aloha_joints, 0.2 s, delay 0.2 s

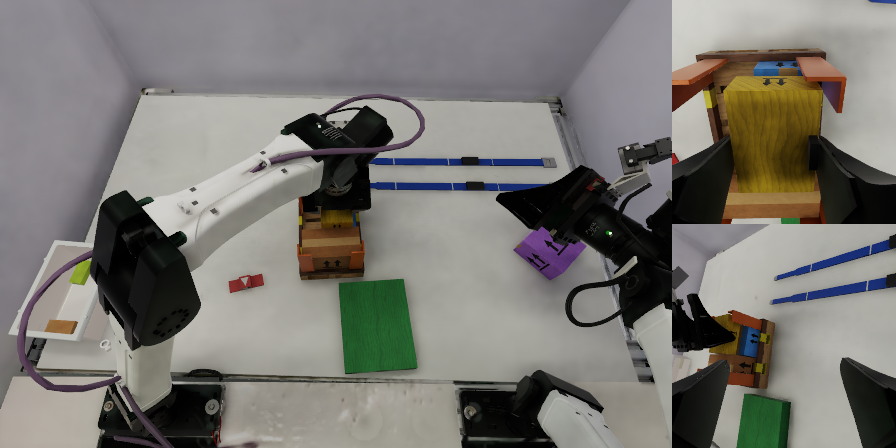R joints -24 57 38 -7 -50 22, 300 -286 215, 83 47 -29, 19 -73 -65, 91. L joints -45 120 107 -60 -18 -45, 348 12 119, 42 3 -91, 6 -100 0, 60. Camera 9 3 706, 45 1 -89, 2 -100 -1
[-0.792, 2.093, 1.870, -1.051, -0.313, -0.780, 0.65, -0.423, 1.002, 0.659, -0.124, -0.869, 0.378, 0.99]

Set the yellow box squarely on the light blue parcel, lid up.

[-0.804, 2.127, 1.890, -1.041, -0.318, -0.803, 0.53, -0.423, 1.002, 0.659, -0.124, -0.869, 0.378, 1.00]
